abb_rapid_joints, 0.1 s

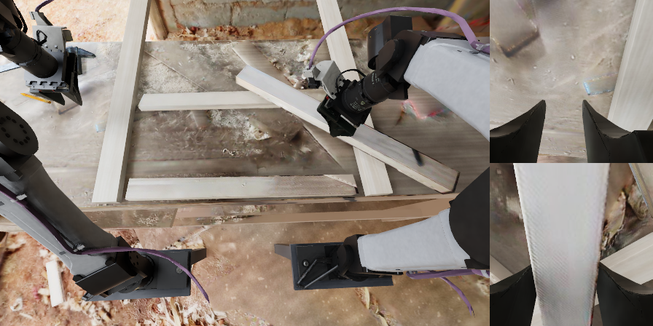R joints -6 98 70 -52 -15 -61, 325 -250 80, 19 24 -95, 83 -56 2, 53. L joints 24 129 114 -62 0 24, 416 430 82, 20 9 -97, 0 -100 -9, 38. Camera 59 5 566, 33 -3 -94, -4 -100 2
T_ROB_R: MoveAbsJ [-5.9,98.4,69.9,-52.2,-15.0,-61.1], vmax, fine, tool0;
T_ROB_R: g_MoveTo 53.2;
T_ROB_L: MoveAbsJ [23.7,128.9,114.1,-62.1,0.1,24.5], vmax, fine, tool0;
T_ROB_L: g_MoveTo 38.0;

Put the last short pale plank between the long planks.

T_ROB_R: MoveAbsJ [-0.2,96.0,70.9,-51.9,-15.5,-58.6], vmax, fine, tool0;
T_ROB_R: g_MoveTo 12.8;
T_ROB_L: g_MoveTo 38.5;
